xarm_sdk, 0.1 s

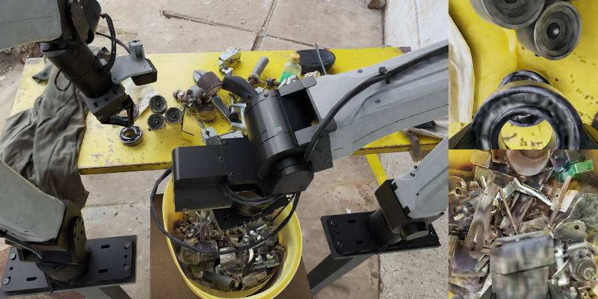R 32 7 104, 24 6 -97, 29 -96 1, 25. L 263 196 88, 13 -27 -95, -91 -42 0, 54. Camera -174 80 567, 56 -13 -82, -13 -99 6
right.set_servo_cartesian([31.5, 6.7, 104.1, 179.5, -14.4, 17.0])
right.set_gripper_position(218)
left.set_servo_cartesian([262.7, 195.6, 88.0, 180.0, -17.6, -65.0])
left.set_gripper_position(467)

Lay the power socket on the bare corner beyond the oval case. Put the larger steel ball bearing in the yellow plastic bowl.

right.set_servo_cartesian([39.3, -3.3, 108.7, 179.6, -14.5, 17.0])
right.set_gripper_position(0)
left.set_servo_cartesian([256.7, 191.3, 88.3, 179.8, -17.4, -65.0])
left.set_gripper_position(115)
